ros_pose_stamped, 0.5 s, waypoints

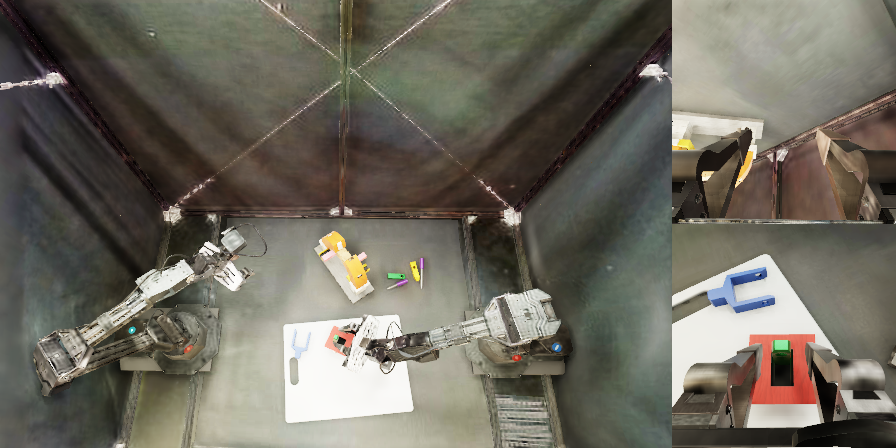R -4 7 87, 27 59 -76, 91 -41 -1, 35. L 182 285 173, 41 -41 -82, 71 70 0, 56. Camera -210 14 1247, 44 1 -90, 1 -100 0
right_pose: {position: {x: -0.0040, y: 0.0069, z: 0.0868}, orientation: {x: -0.789, y: -0.507, z: -0.291, w: 0.190}}
right_gripper: {position: 0.0349}
left_pose: {position: {x: 0.1824, y: 0.2848, z: 0.1729}, orientation: {x: 0.366, y: 0.880, z: -0.117, w: 0.280}}
left_gripper: {position: 0.0561}

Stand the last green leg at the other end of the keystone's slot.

right_pose: {position: {x: -0.0085, y: -0.0171, z: 0.1110}, orientation: {x: -0.844, y: -0.420, z: -0.271, w: 0.196}}
right_gripper: {position: 0.0360}
left_pose: {position: {x: 0.1823, y: 0.2848, z: 0.1730}, orientation: {x: 0.366, y: 0.879, z: -0.117, w: 0.281}}
left_gripper: {position: 0.0574}
